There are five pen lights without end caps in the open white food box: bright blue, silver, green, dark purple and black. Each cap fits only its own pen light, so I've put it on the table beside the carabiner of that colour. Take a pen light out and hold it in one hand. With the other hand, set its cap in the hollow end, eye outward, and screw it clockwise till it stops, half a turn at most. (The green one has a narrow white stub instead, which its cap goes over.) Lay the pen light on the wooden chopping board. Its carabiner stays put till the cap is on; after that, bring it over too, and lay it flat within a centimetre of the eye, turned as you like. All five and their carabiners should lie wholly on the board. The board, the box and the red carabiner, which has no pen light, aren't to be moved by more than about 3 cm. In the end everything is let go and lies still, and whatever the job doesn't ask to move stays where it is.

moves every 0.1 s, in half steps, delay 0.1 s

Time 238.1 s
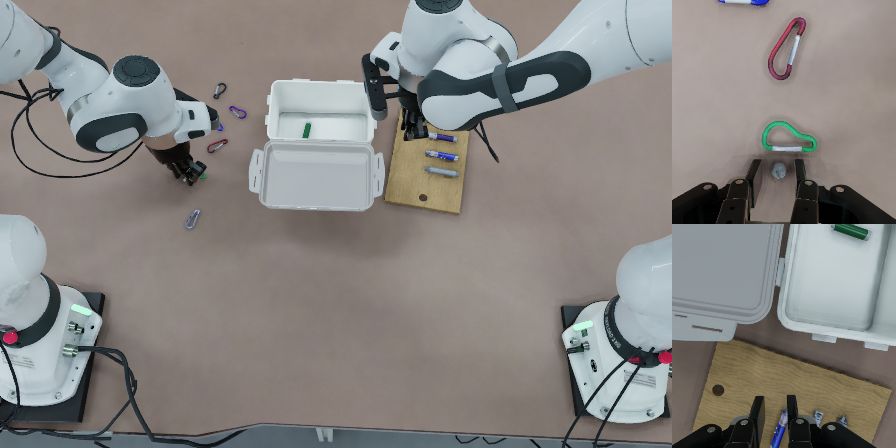C566 R533748413498600501480498598022e616621352 L419779402499600500585500448032e371619360

R428490527500460503500
R422494532500454503500
R436496527501460501500
R429502531501458501500
R424510535501454501500
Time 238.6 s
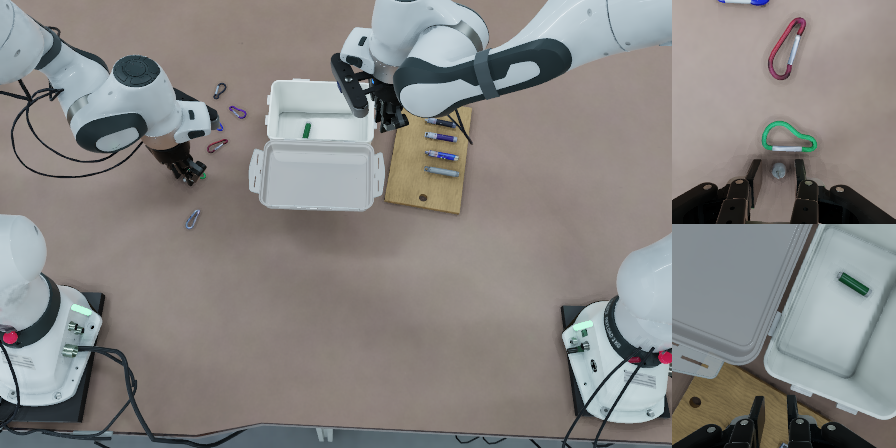C566 R520747417497600501459498591022e613627361 L419779402499600500585500448032e371619360

R439508530501462501500
R430518533501460501500
R426524534503454503500
R439520530503462503500
R433526530503458503500
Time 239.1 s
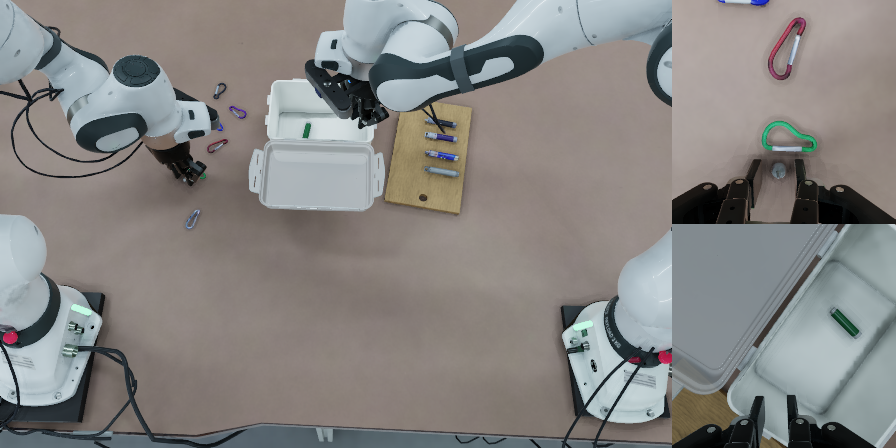C566 R508752421496600501439497579022e607636369 L419779402499600500585500448032e371619360

R430532533503454503500
R441522530504462502500
R433528530503458503500
R427532532505454503500
R440522529504460502500
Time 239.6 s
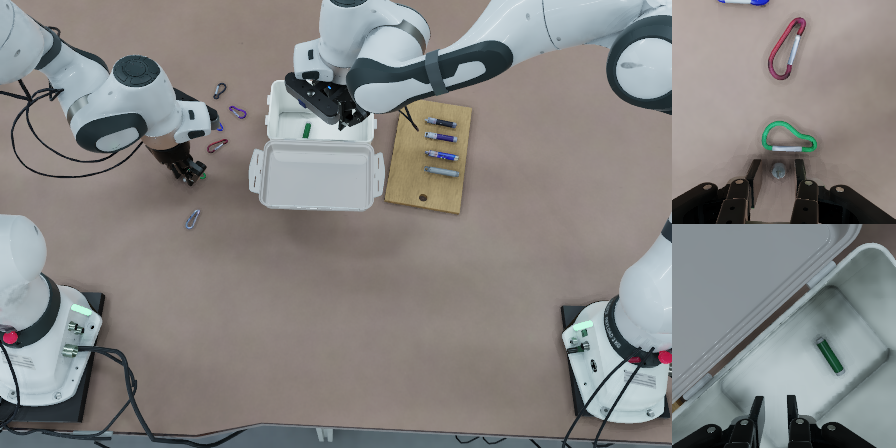C566 R498759425495600501423495563022e601646375 L419779402499600500585500448032e371619360

R437522529505458503500
R440520529504456504500
R452510527504462504500
R456508526504458504500
R460506525505456503500
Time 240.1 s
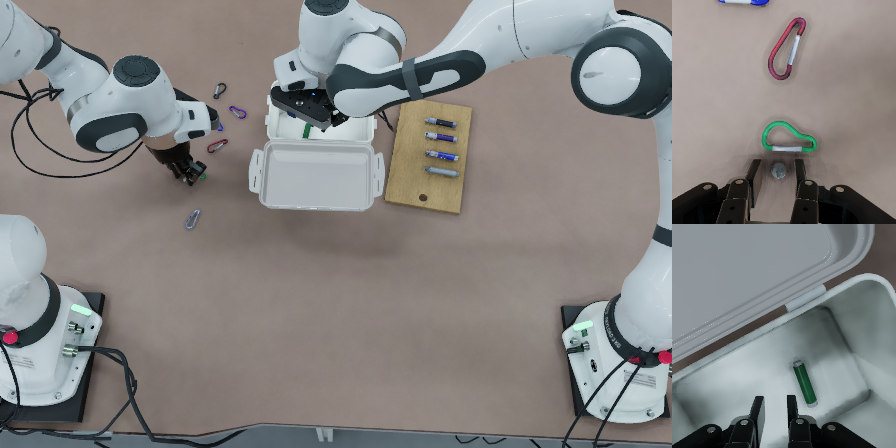C566 R489766427493600501411494545022e595656379 L419779402499600500585501448032e371619360

R466500522505462503500
R469500517505464503500
R472498514505466503500
R477496513504468502500
R481496512503476503500
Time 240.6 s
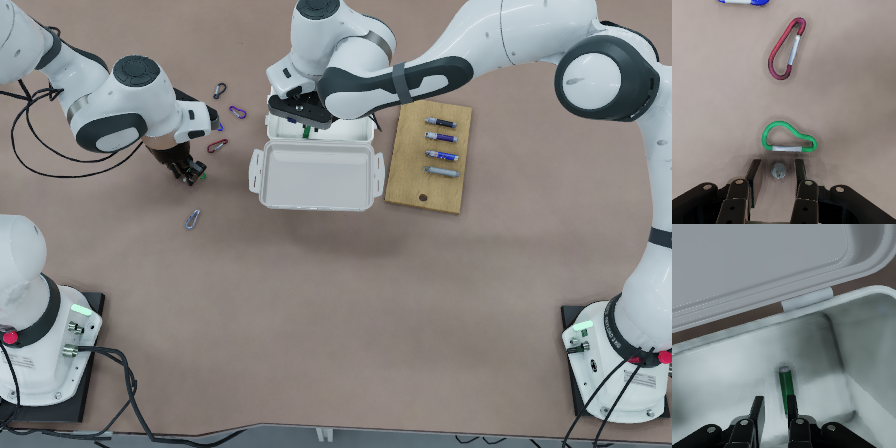C566 R485770429493600501404493527022e592662380 L419779402499600500585501448032e371619360

R485498510503484503500
R487500509503488503500
R488498508503490503500
R488492508503492503500
R487488509503492503500
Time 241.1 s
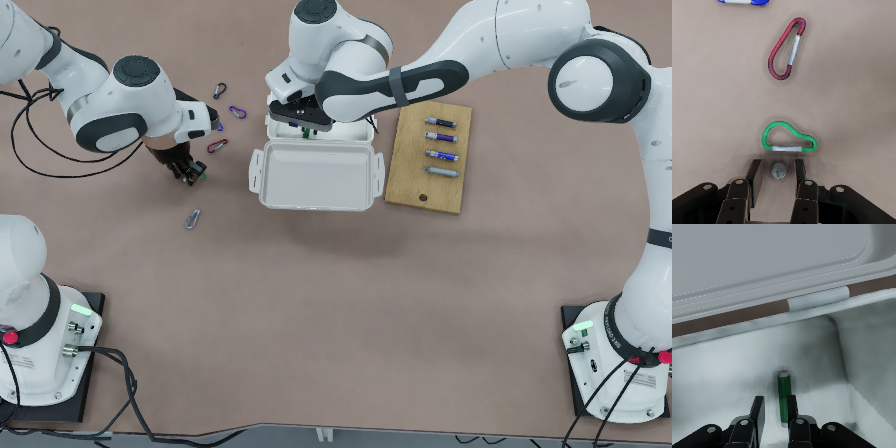C566 R485773429493600500403493523022e591664381 L419779402499600500585501448032e371619360

R488482511504492504500
R488482511504492504500
R490480509504492504500
R490480509504492504500
R490482506503494503500
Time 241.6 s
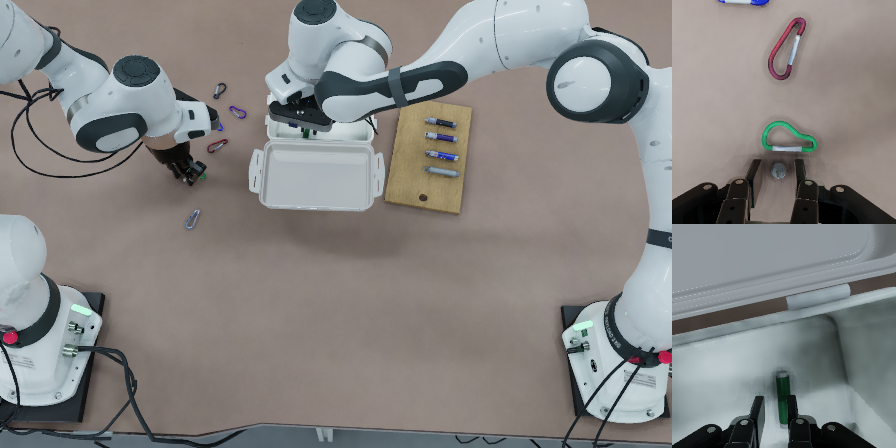C566 R485772430493600501403493522022e591665381 L419779402499600500585501448032e371619360

R491484502503496503500
R494488500
R499494499
R501496499
R504498499
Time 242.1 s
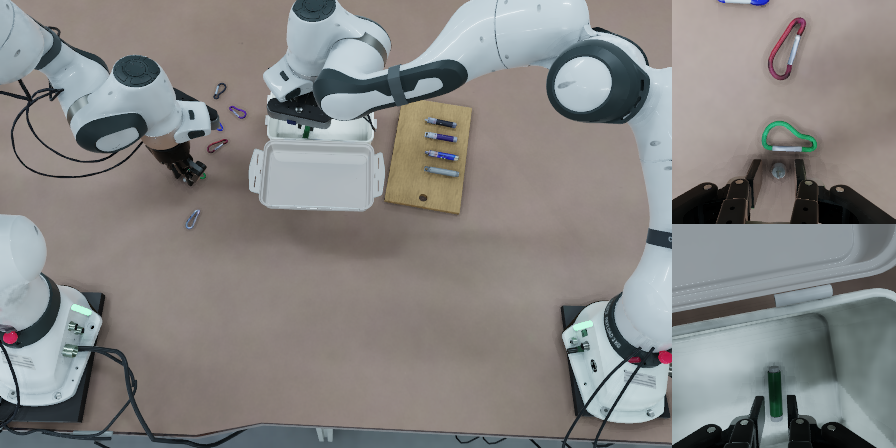C566 R483771431491600502402491520022e591664381 L419779402499600500585501448032e371619360

R504498499
R504498499
R504498499
R504498499
R504500499
R506500498
R506500498
R506502498
R506502498
R504500499
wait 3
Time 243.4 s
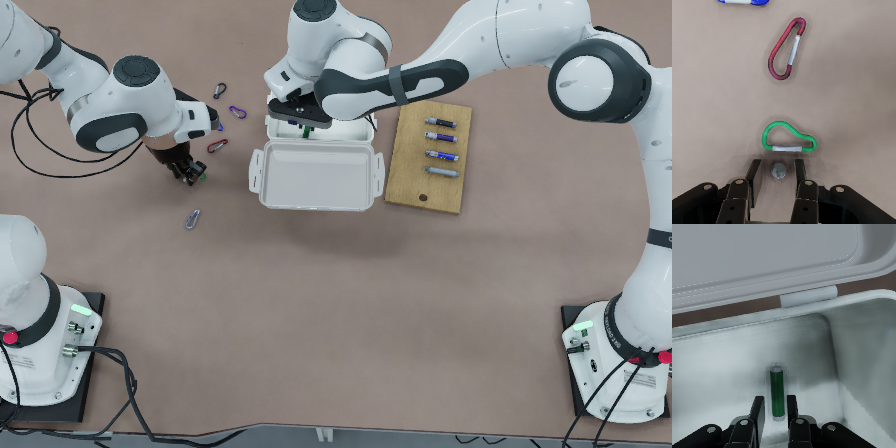C566 R484771431492600502402491520022e591664381 L419779402499600500585501448032e371619360

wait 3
R496512501
R494522502500500503500
R491528505
R491530505
R490530504
R487532503
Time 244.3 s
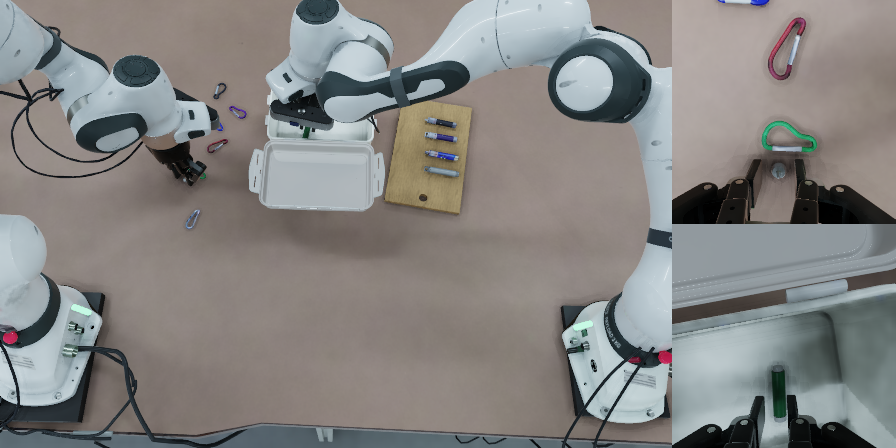C566 R484772431491600502402491520022e591664381 L419779402499600500585501448032e371619360

R484532503
R487532501
R489532499
R489526499
R487522501
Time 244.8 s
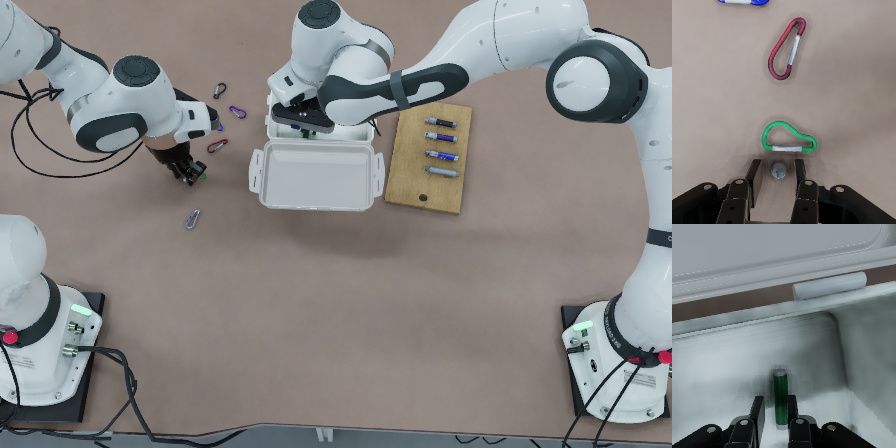C566 R484775431491600502402490520022e591665381 L419779402499600500585501448032e371619360

R489516502
R487514503
R487514503
R487514503
R487514503
R487512503
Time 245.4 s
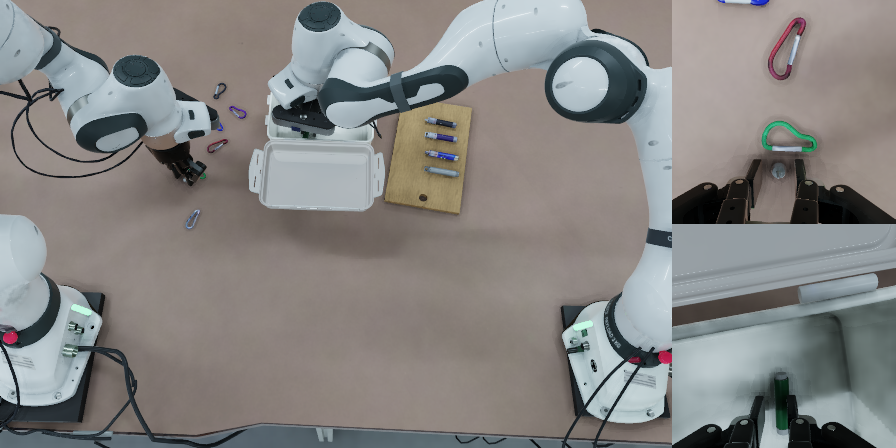C566 R484777430491600502402490519022e591666381 L419779402499600500585501448032e371619360

R490506506
R493502507
R495498507
R500498503
hold
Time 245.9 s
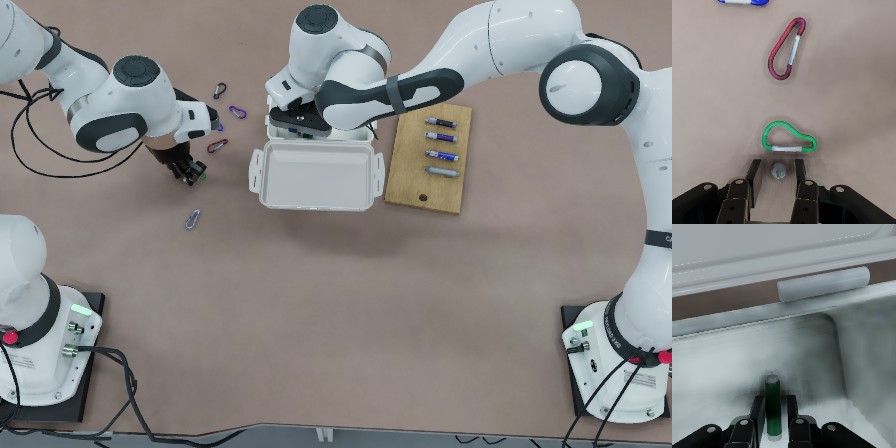C566 R482778431490599502403489520022e590668382 L419779402499600500585501448032e371619360

R504498499
R504498496
R504498496
R504498496
R504498496
R506498498
R504498499
R503498497
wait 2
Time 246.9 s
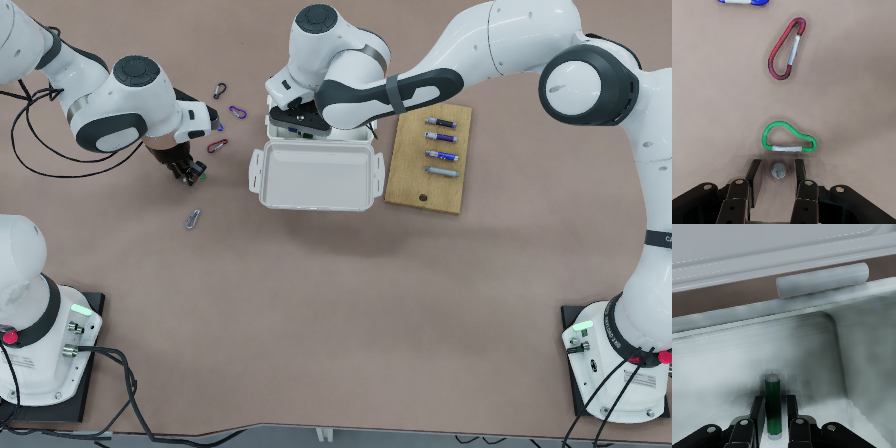C566 R483778431490600502402490520022e590668382 L419779402499600500585501448032e371619360

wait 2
R501500499
R501504499
R501504499 L500500500500500500468
R501506499 L500500500500500500468
R501508499 L500500500500500500469
R501510499 L500500500500500500485
R501510499 L500500500500500500488
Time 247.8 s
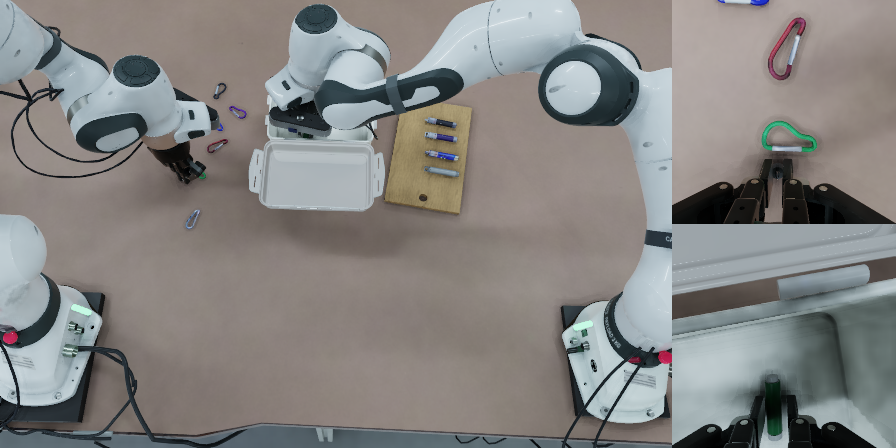C566 R483778431490600502402490520022e590668381 L419779402499600500585501448013e371619359

R503512500 L499500499500500500488
R503514500 L500500500500500500488
R503516500
R500514500501500501478 L500480500
R500514500500500503478 L500460500
R499512499500502503478 L499440499
R499512499500502503487 L489426502
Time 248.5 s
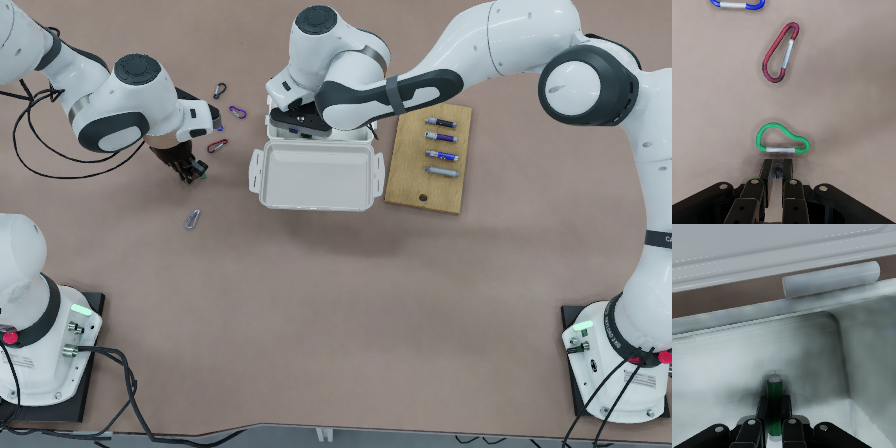C566 R483778431491600502402491519013e590668381 L422776402502600499586498449013e371617356

R499510499500502503487 L480424504503502503490
R499508499500500503487 L476426506504500504490
R499504499 L477432507504498504490
R499500499 L482434510
R500470500 L492440518503496500490
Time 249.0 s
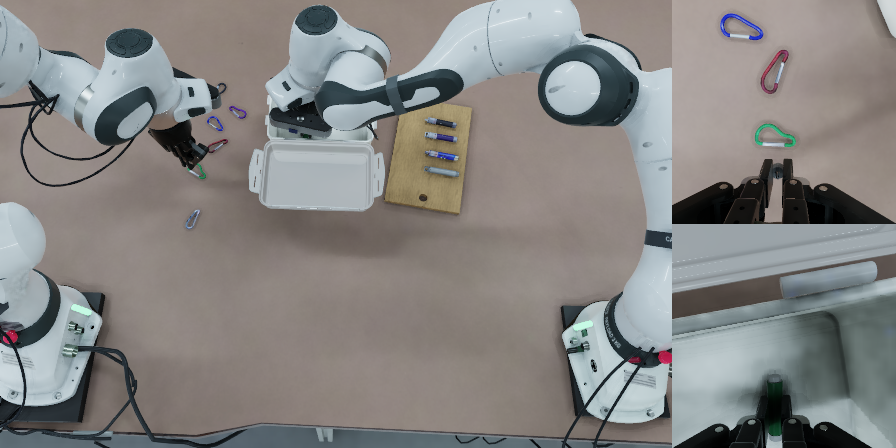C566 R483778431491600502402490520013e590668381 L424763403503600498587497451013e375612341

R501440501 L503446521503494497490
R501412501 L517448525502492493490
R504412502 L520460520499496493490
R515404502495514507490 L540452534497490484490
R524406503492526512490 L561442550496482477490
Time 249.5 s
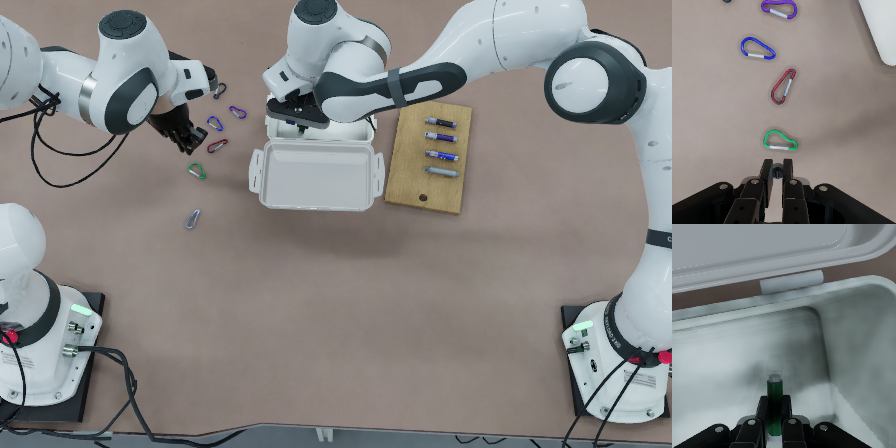C566 R481769433488599505403488520013e592664381 L426756407505600501590496456013e380611331

R530412500488534516490 L573436561493478474490
R532418503488536519490 L577436563492476473490
R530430500488532519490 L572446554490478474490
R526434499485532519490 L575454551489476472490
R523434499485534519490 L578458551486476469490
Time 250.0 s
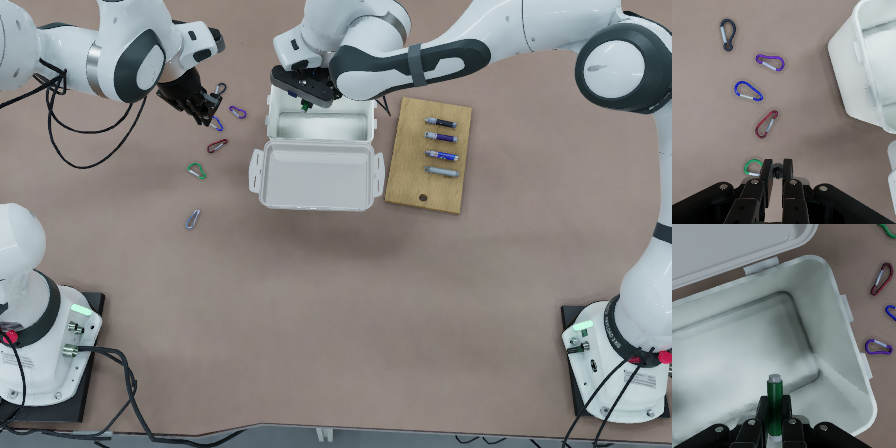C566 R485757437480598505411479540013e599656381 L437745418516599503594486468013e379611333

R519436497485532519490 L573462550486476469490
R518432500486532520490 L575458554483476469490
R520430501485534522490 L576456556483476469490
R520432501485532519490 L573458555483478469490
R524432506485532519490 L576456558483478469490
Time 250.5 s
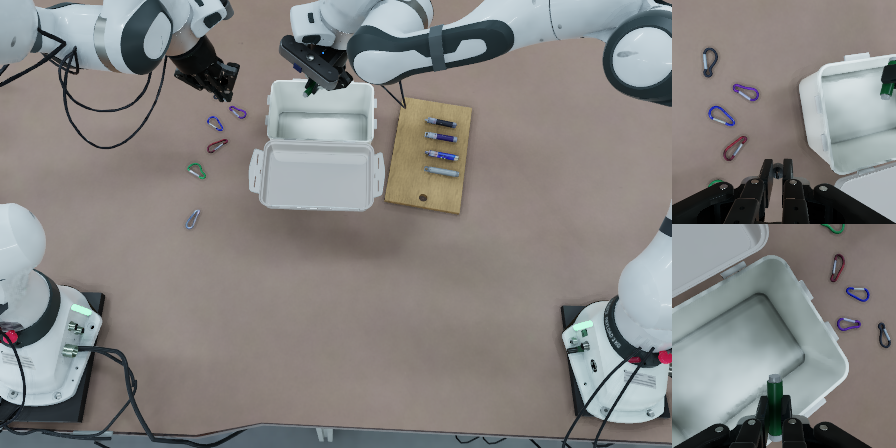C566 R487748441469595504424473559013e606651381 L449737427529596503594472482013e376612340

R526432509483532520490 L576454558482478468490
R524436509483530520490 L572456557482478471490
R529440514483532520490 L574454557481478469490
R532444517483532520490 L577452560481478469490
R530448519482530519490 L574454557481480469490
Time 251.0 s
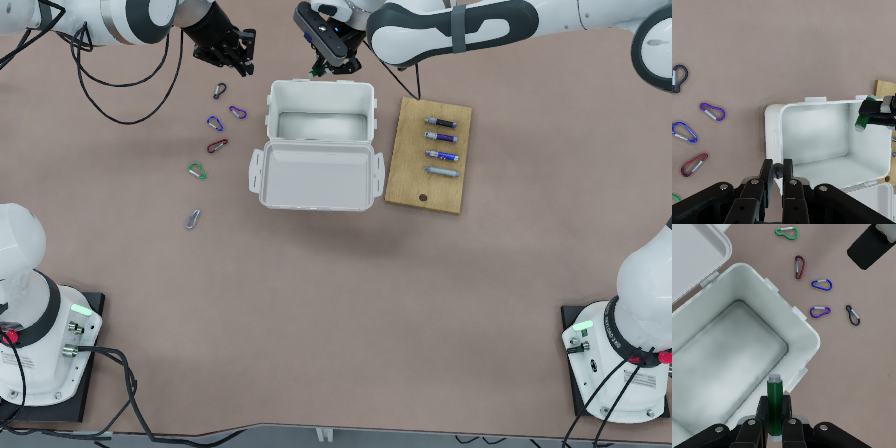C566 R491739445460592503440471575013e613647381 L459729437541591502591459496013e372615349

R531452520480530520490 L577454557481482469490
R531454523480532520490 L579452559481480469490
R528456523482530522490 L576454556481482469490
R527460521479530521490 L579452559478482469490
R524464518479532521490 L580452560478480469490
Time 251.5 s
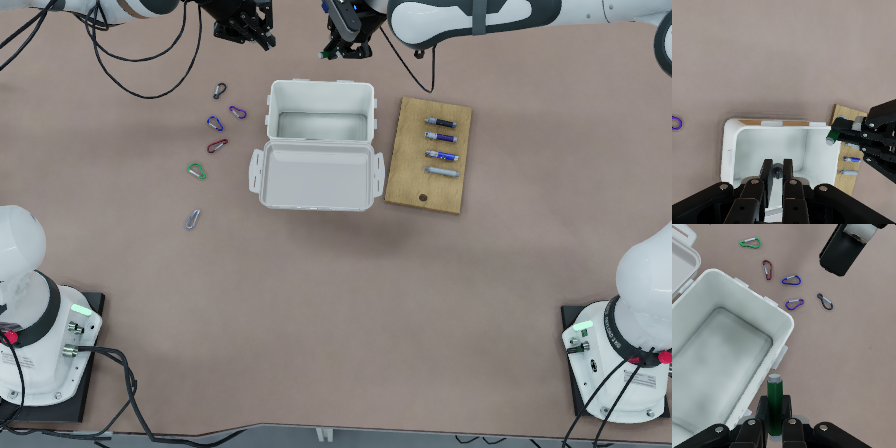C566 R497735451451587503458474587013e620646381 L471721446552585501585448510013e370618359

R519468515479528521490 L574454557479482470490e502536562
R515470514477530523490 L574456557478482469490
R512470511477530523490 L571462552479484470490
R508472509477528523490 L564466548482486473490
R506472510476528524490 L558476542483488475490
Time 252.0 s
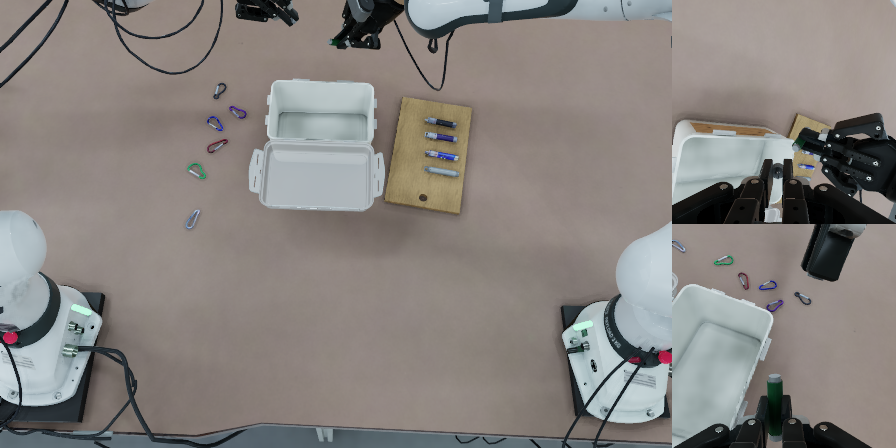C566 R501733455444583503477481595013e625645382 L482714454563578501575439524013e370623367

R505474512476526524490 L553486536484490479490
R502474511477524526490 L546494531486492481490
R499476508482518522490 L537496526488492484490
R497478508483516520490 L533500522492494485490
R495478507483516520490 L527502519494496487490
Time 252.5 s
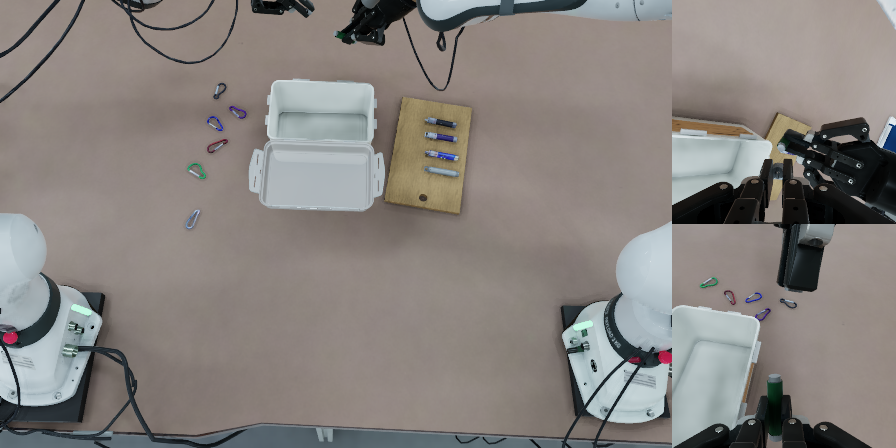C566 R504732457438578503490489599013e629646382 L488714457567574498571436531013e371627372

R495476507483516520490 L526504517496496490490
R497476508483516520490 L527504519496496490490
R498474510483516520490 L526506520498496491490
R498476510485514519490 L523506520498496491490
R497476505489510515490 L519502521498496491490
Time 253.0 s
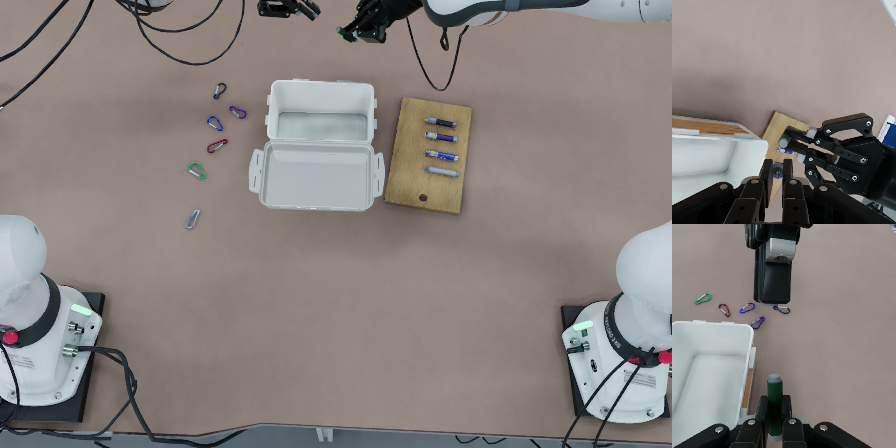C566 R504731459434575502499496600013e631648383 L491715457568573498570436531013e372628374

R494478502492506512490 L514500522498496491490
R492478499494504511490 L511498522498496491490
R492476499494504511490 L510496520498496491490
R492478499494504511490 L510496520499496493490
R494482502497502508490 L509496519499496493490
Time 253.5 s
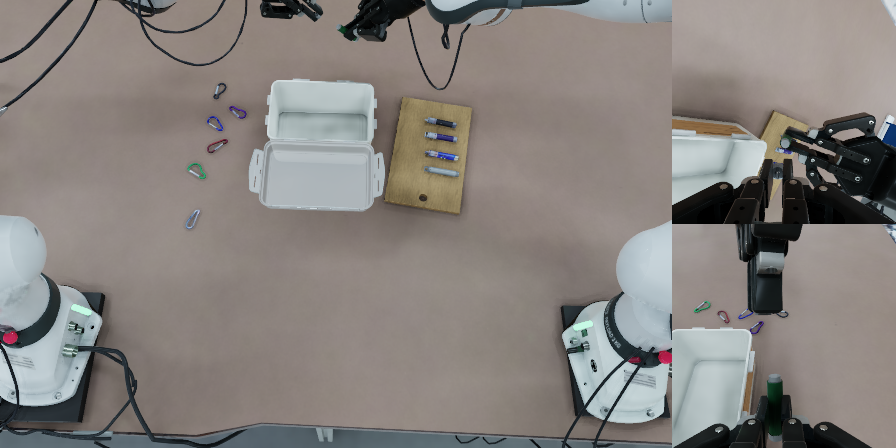C566 R504730459431573502502499600013e633648384 L491716457568573498570436531013e373629375

R499490501498500507490 L509496516499496493490
R499496501 L508498512498498494490
L505500506
hold
hold
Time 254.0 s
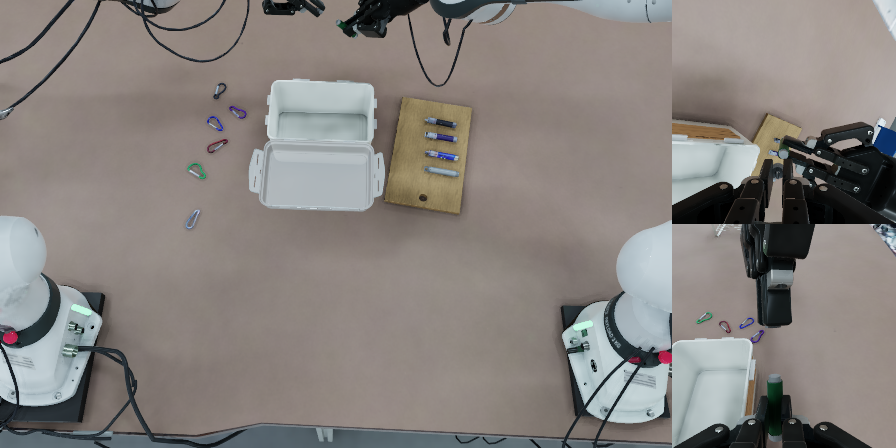C566 R504728459429571501503501600013e634649384 L493716460571571498567434534013e373631376

L500498497
L497498497
L497498497
L496498498
L496498498
